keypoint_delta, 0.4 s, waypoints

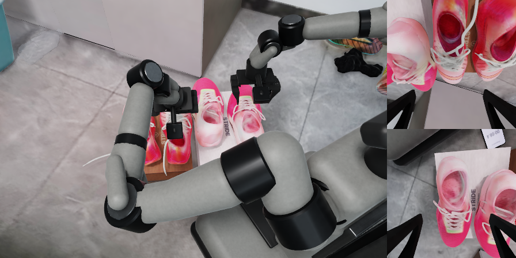R 181 749 603, 6 98 -19, -100 5 -3, 89. L -55 750 567, 0 94 33, -100 2 -8, 89. Camera 1077, 0 83 55, 100 0 0

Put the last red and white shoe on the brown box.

R500492499505499502496500502 L502498498494501497503501498
